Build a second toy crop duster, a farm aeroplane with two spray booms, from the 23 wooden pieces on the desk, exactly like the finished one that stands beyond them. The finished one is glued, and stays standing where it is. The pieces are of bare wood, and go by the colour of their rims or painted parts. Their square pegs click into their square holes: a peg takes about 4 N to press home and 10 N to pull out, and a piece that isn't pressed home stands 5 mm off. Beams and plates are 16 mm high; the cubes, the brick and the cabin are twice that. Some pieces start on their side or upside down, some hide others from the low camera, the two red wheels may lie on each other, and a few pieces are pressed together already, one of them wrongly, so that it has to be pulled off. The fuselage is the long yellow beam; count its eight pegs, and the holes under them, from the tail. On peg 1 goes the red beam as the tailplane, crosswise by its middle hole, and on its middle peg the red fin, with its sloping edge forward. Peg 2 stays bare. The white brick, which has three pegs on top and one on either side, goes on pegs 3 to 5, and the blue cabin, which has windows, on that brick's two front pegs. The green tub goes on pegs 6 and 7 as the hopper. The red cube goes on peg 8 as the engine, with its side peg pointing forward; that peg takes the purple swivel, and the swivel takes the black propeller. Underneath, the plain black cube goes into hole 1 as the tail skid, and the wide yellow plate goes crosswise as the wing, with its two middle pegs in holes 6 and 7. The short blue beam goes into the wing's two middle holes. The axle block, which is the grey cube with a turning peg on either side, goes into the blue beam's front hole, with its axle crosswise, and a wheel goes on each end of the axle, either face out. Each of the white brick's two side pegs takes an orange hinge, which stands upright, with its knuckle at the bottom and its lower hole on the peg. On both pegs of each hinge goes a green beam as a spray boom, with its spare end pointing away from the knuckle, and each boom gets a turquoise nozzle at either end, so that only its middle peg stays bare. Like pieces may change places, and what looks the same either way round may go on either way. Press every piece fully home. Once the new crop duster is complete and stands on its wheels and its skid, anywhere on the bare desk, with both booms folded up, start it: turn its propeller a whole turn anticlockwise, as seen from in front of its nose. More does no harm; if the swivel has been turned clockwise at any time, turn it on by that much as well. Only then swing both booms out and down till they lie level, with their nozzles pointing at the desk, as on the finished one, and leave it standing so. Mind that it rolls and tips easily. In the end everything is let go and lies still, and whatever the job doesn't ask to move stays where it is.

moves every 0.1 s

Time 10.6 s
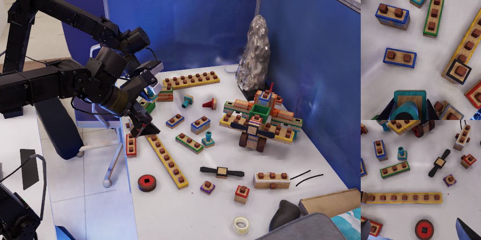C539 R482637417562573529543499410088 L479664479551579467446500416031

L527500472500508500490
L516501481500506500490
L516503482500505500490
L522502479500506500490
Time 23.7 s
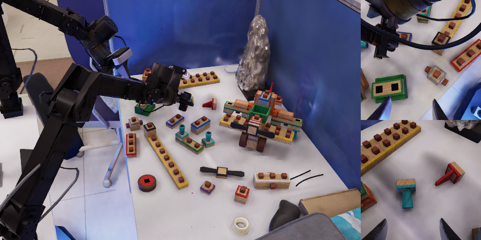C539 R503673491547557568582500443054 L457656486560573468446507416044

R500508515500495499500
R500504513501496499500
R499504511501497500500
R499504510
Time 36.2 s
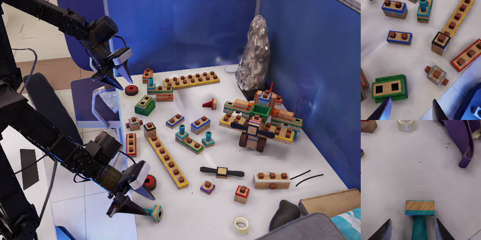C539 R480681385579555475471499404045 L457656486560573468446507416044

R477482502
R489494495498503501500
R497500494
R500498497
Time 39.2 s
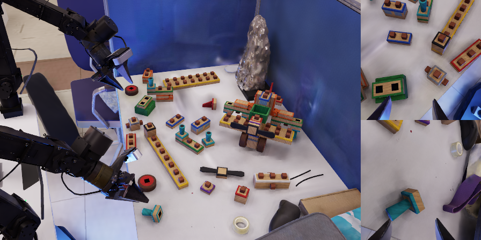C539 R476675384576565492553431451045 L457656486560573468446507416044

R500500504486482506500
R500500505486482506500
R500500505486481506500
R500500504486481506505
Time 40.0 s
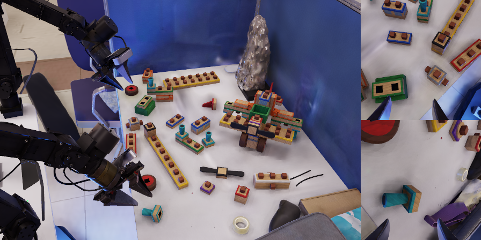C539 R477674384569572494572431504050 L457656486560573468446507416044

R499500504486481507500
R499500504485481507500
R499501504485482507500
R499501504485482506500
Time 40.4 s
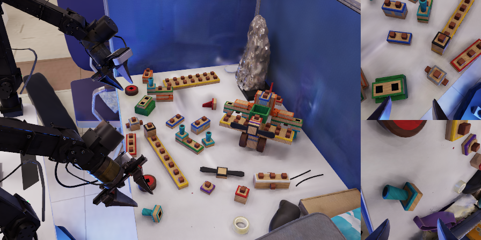C539 R477673384565576493574440531050 L457656486560573468446507416044

R499501503486482506500
R499501503486482507500
R499501503486482507500
R499501503486482507500
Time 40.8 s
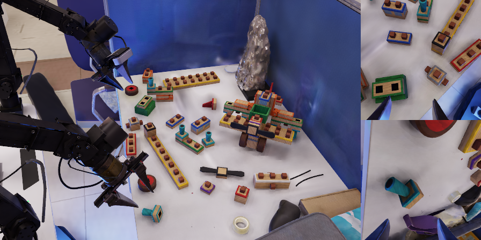C539 R477673384561579492570451552050 L457656486560573468446507416044

R498501503486481507500
R499501503486481506500
R499501503485482506500
R499500502485482507500
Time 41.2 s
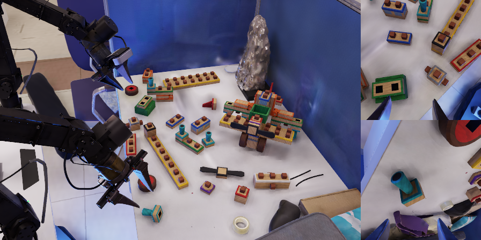C539 R478672384557581488558470575050 L457656486560573468446507416044

R499500501485482506500
R499500501485482506500
R499501501485483506500
R499500502485483506500
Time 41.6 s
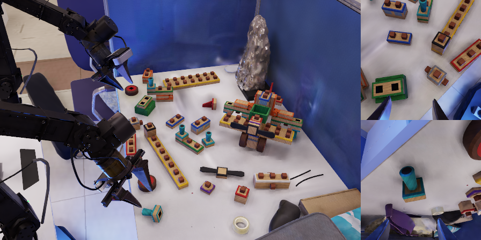C539 R478672384555582484543488589050 L457656486560573468446507416044

R499500501484482507500
R499500501490488505500
R498501501496494503500
R498502501499497502500
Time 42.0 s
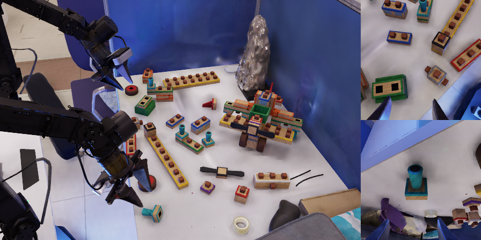C539 R478672384553583481533500594050 L457656486560573468446507416044

R498501502
R498501502
R498501502
R499501502
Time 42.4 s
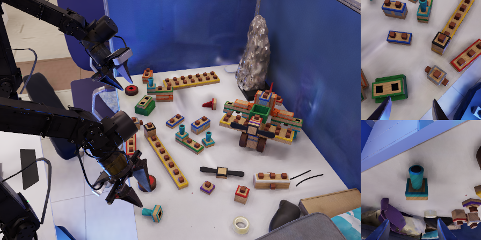C539 R478672384553583481532501595050 L457656486560573468446507416044

R499501502
R499501502
hold
hold
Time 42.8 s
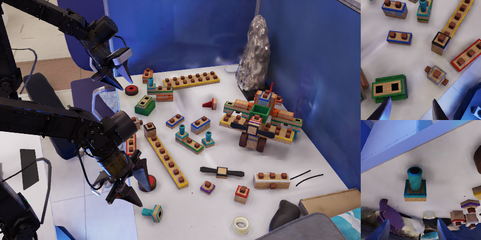C539 R478672384552583482531501595050 L457656486560573468446507416044

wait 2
R505510498
R509518497
R510518497
R509514499
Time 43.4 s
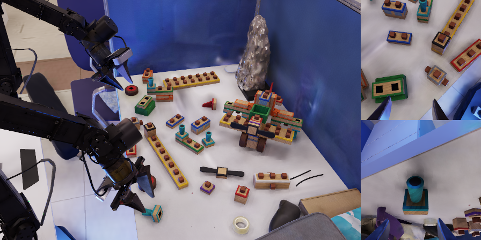C539 R479677383551584482531502595050 L457656486560573468446507416044

R508511499
R507511499
R506509499
R505508499
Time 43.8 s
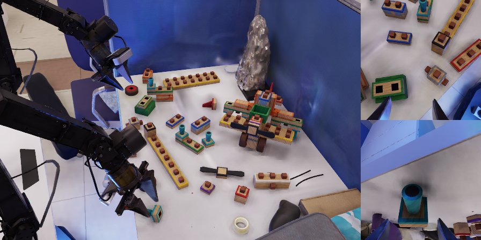C539 R482681383552584482531501595050 L457656486560573468446507416044

R504507499
R504507499
R504507499
R504505499
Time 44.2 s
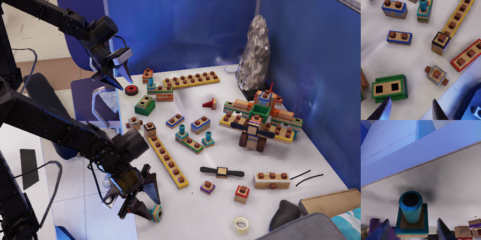C539 R483684383552584482531501595050 L457656486560573468446507416044

R502503499501500499496
hold
hold
hold
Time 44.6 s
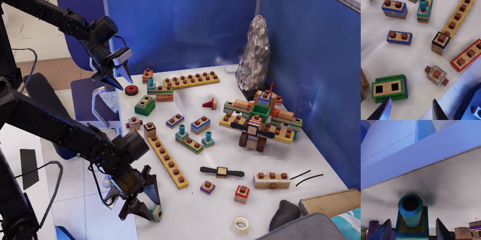C539 R483684382552584483531501595047 L457656486560573468446507416044

hold
hold
R501499500500500499460
R501499500500500499460
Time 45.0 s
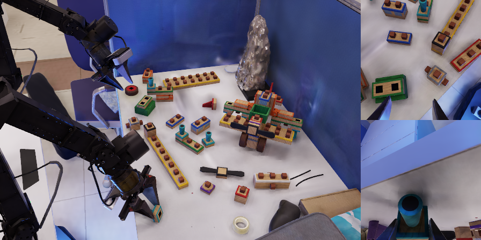C539 R484684382552583483531500595032 L457656486560573468446507416044

R500499500500500500468
R500499500500500500470
R500500500500500500471
R500500500500500500471
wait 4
R500486500 L514498495496504497500
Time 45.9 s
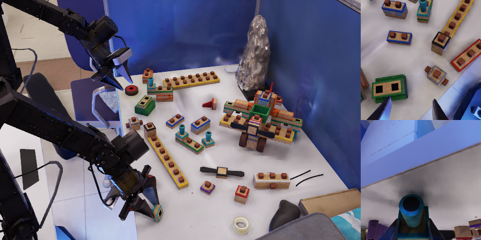C539 R484684382553583483531500595031 L458656485560573467446507416044

R500471501 L528496490492507494500
R500474501 L526495490493507493500
R500480504505504503490 L527493489492508492500
R501481509510508505490 L532493488491510491500
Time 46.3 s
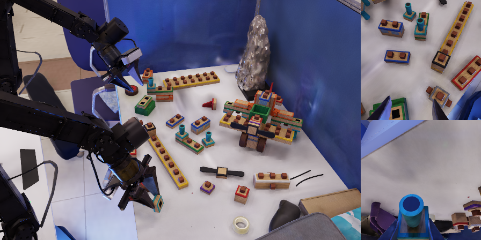C539 R485674384552584485533497594031 L468656482562565455439503420044

R503482510511508503490 L526494490493508492500
R502489511512509504490 L526493489492508492500
R502492513514510505490 L532491488491509491500
R503494512511508503490 L526493490493508493500
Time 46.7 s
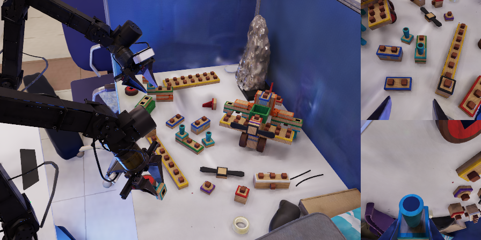C539 R486669388548588493543484589031 L479655478562555444432501426044

R503496512512509504490 L525494490492508493500
R504497514514510505490 L531492488490510491500
R504497512512509504490 L525494490492508492500
R503498513513509504490 L510495494496504496500
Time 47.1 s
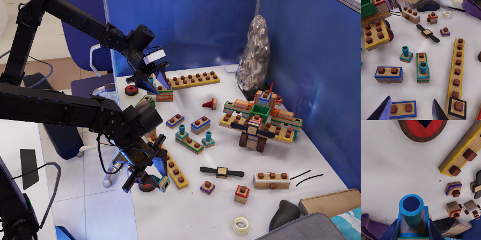C539 R488667393544590501553474581031 L488655475560544434426500432044

R504498516516511505490 L502493497498502498500
R507497520519513505490 L501495498
R507497521519514505490 L500496498
R508498521520514505490 L500497499
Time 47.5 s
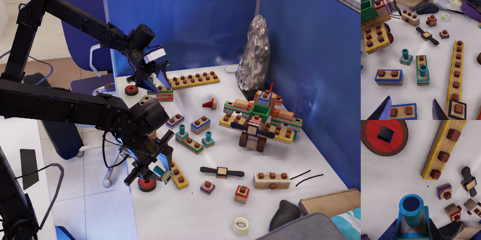C539 R490667398540591513566462565031 L488654475560543433426500433044

R508497522520514505490 L500497499
R509497522521514505490 L500498499
R509497523521513505490
R510497522521513505490
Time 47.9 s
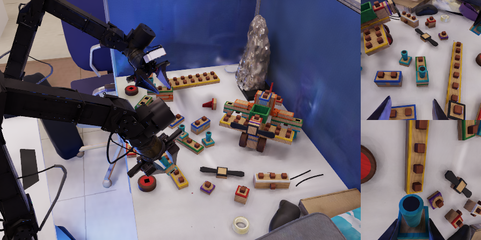C539 R493666405537589527578454543031 L488653475560543432425500433044

R510496523520513505490
R510496523520514505490
R509496523521514505490
R509497523521513504490
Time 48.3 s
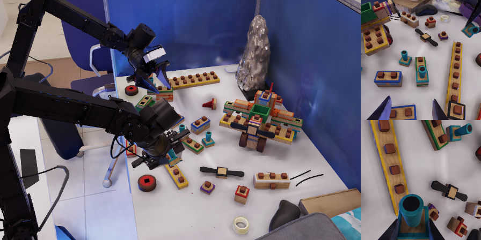C539 R496666412539583540585451519031 L488653475560543432425500434044

R509498523521513505490
R509498523521513505490
R509497523521513505490
R509497523521513505490
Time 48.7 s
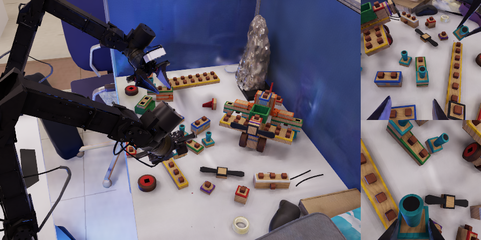C539 R499666419542575551589455493031 L488653475560543432425500434044

R509497523521513505490
R509497523522513505490
R509496523522513505490
R509496523522513505490
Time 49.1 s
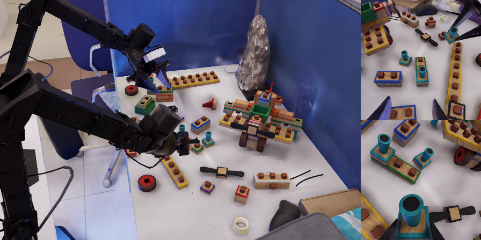C539 R502667425548565560588465468031 L488653475560543432425500434044

R509496523521513504490
R509497522521512504490
R510497521521513504490
R510498519520513504490
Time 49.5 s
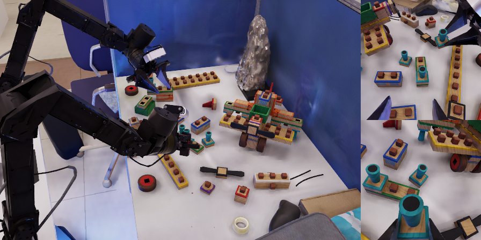C539 R505668433554553565583479448031 L488653475560543432425500434044

R509498517518511503490
R508497514515509502490
R505496509510506501490
R504496507508504500490
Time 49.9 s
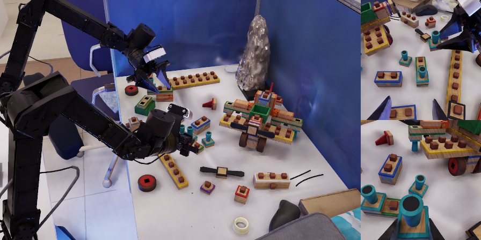C539 R507669436559546566578490438031 L488653475560543432425500434044

R504498507508504501490
R504500509509505501490
R504499509509505501490
R504498509509505501490
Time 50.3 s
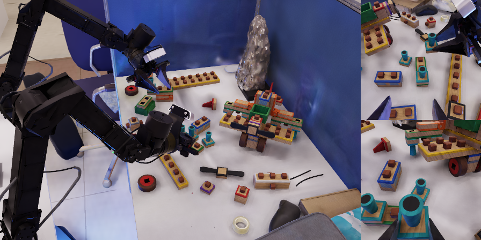C539 R508670439562542566574497433031 L488653475560543432425500434044

R504496506507504500490
R503495504505502499490
R502494503503501499490
R501496503
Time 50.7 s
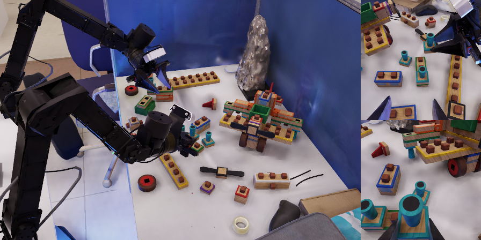C539 R509670440563540566572499431031 L488653475560543432425500434044

R501496502
R501496502
R501497502
R501497502
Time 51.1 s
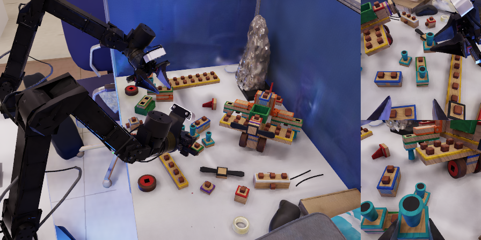C539 R509670440564540566572500431031 L488653475560543432425500434044

R501498501
hold
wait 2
R504507503
R506513506
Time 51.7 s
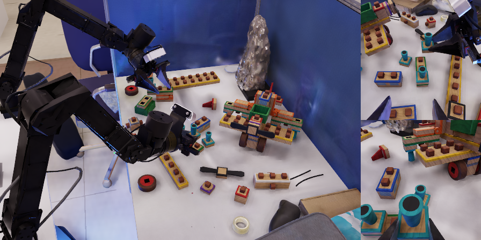C539 R510671441564539566572500431031 L488653475560543432425500434044

R506514506
R505511506501500499490
R505507505
R504507504
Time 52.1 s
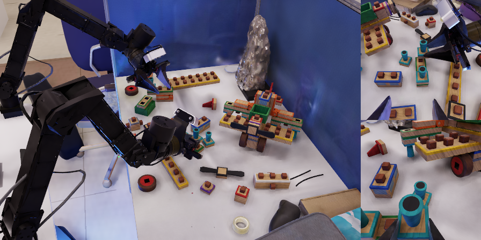C539 R512675443564539567572500431031 L488653475560543432425500434044

R503505503
R503505503
R502504503
R501505502
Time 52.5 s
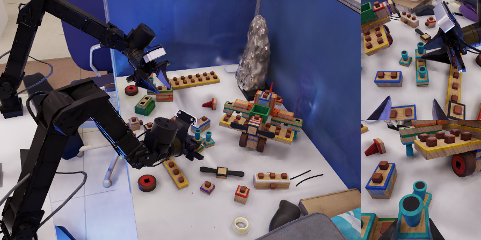C539 R513677444564538567572500431031 L488653475560543432425500434044

R500506501
R500504500
hold
hold
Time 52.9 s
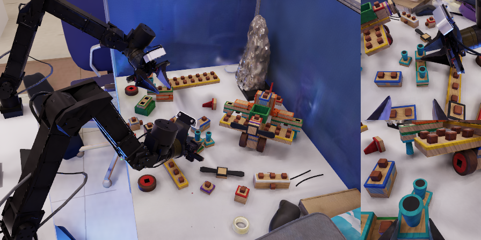C539 R513679444564538567572500431031 L488653475560543432425500434044

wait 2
R499501500
hold
R499502500
R499503499
R499504499
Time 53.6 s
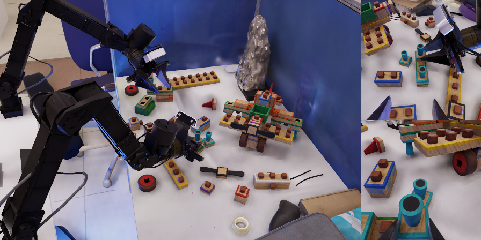C539 R513679444564538567572500431031 L488653475560543432425500434044

R500504500
R500504500
R500503500
R500503500
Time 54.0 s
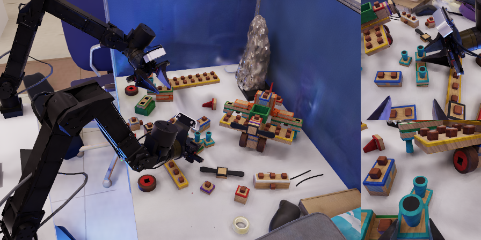C539 R513680444564538567572500431031 L488653475560543432425500434044

R500504500
R499509499499500501490
R498513498499500502490
R496517497497500504490
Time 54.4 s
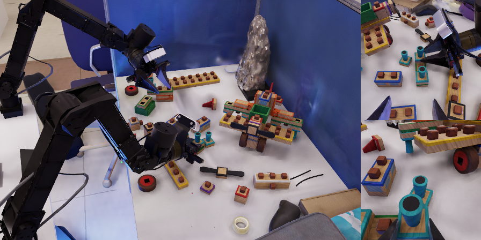C539 R513681444565537567572500431031 L488653475560543432425500434044

R494521495495500506490
R493524494494500507490
R492527493494500508490
R491528493494500508490
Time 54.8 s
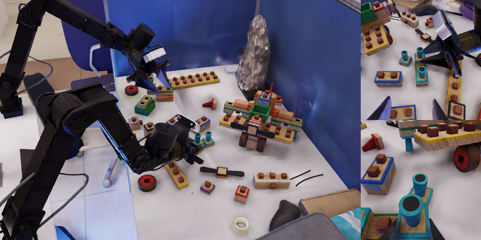C539 R513682444564537567572500431031 L488653475560543432425500434044

R491528492493500508490
R492524493494500507490
R492523493494500507490
R495515495496500505490
R497508497498500503490
R498504498499500501490
R499500500500500500490
hold
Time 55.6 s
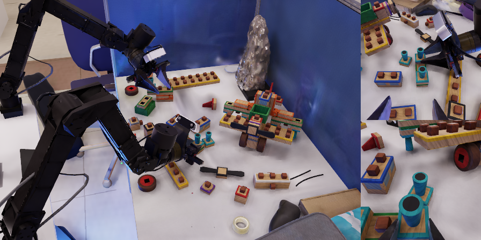C539 R513682444564537567572500431031 L488653475560543432425500434044

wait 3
R499501499499500500514
R499501499499500500508
R499501500499500501506
R500499500
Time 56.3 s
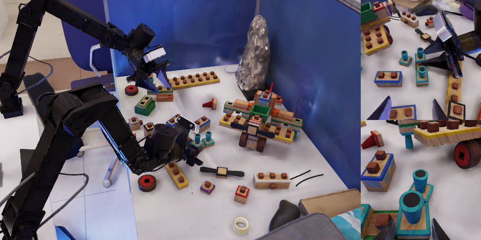C539 R512683444564538566572500431038 L488653475560543432425500434044

hold
R501497500
R496494495
R490491489
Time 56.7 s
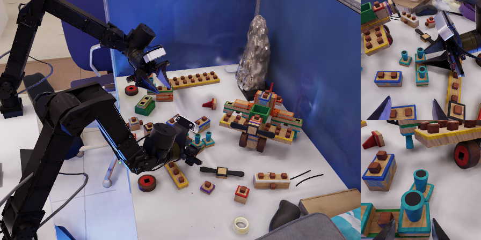C539 R511681443564539566572500431038 L488653475560543432425500434044

R488489486
R489491487
R491493490
R492494493
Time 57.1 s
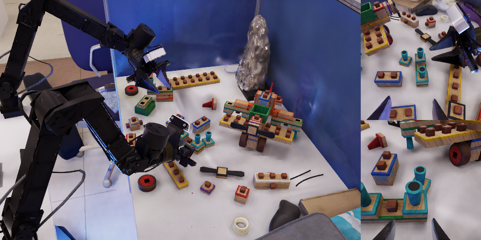C539 R507678438564539566571500430038 L488653475560543432425500434044

R494495494
R494496495
R494497494
R495497495
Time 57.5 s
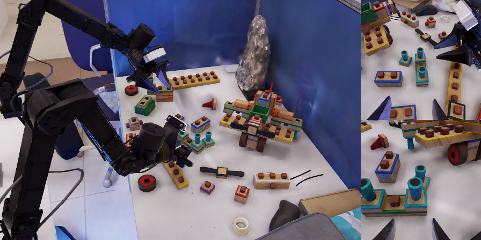C539 R505676436564538566571500430038 L488653475560543432425500434044

R495496495
R496499497
R498500498
hold
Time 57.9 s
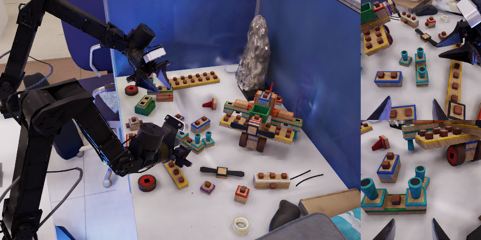C539 R504675435565538566572500430038 L488653475560543432425500434044

R499501499
R498502500
R498502500
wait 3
R494493488499501501500 L504507494503499503500
R489485476499502501500 L508513489506498506500
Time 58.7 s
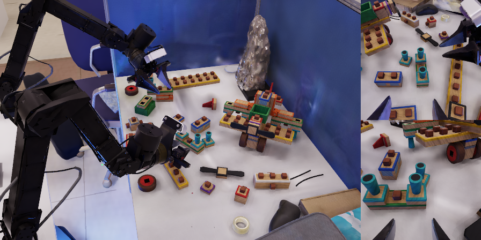C539 R502673433564539566571500430038 L489654474560544433426500433044

R487479470499504502500 L510519485508498509500
R490487479499503502500 L506517490507498507500
R495496491 L508521488509497509505
R499503497 L513525484512496511505
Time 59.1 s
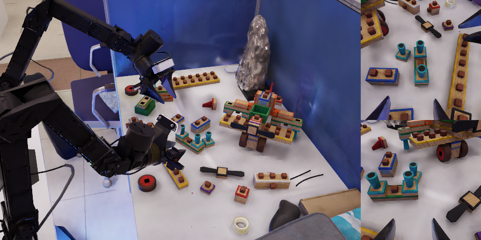C539 R499669426566540564570501428038 L493660468557556440427500431047

L509521486509498509500
L506522487508498509500
L508519489509497508500
L509520490510496508500
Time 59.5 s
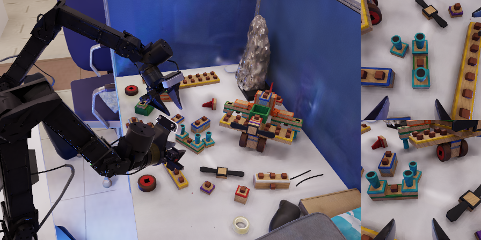C539 R499669426566541564569501428038 L497667463552567447428500430049

L503514491506498507500
L503512495505498506505
L504511497505497505505
L504511495505498505500
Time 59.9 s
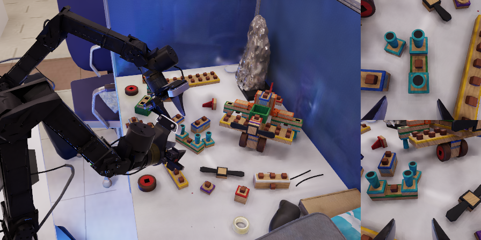C539 R500669426566541564569501428038 L498670460549573452430500429053

L502510493504499505500
L501508496504499504500
L501508498504498504500
L502508497504498504500
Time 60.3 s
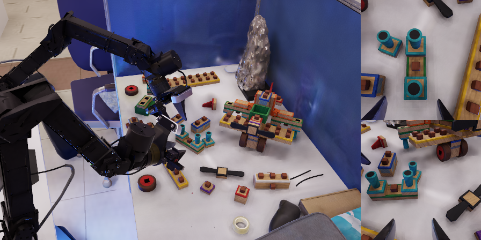C539 R500669426566541564569501428038 L500673458546577455430500429053

L502508496503498504500
L500506498503499503500
L499504500502499502500
L499502501
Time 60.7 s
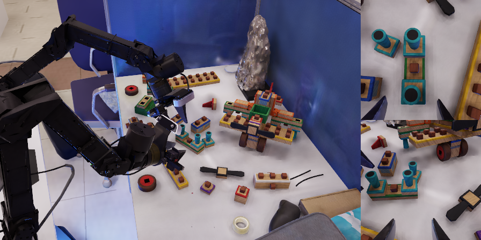C539 R499669426566541564569501428038 L500675456544579457430500428053

hold
hold
hold
hold
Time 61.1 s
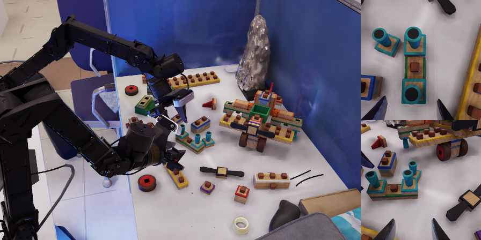C539 R500669426566541564569501428038 L500675457544579458431500428053

hold
hold
hold
L505509496
L508517493
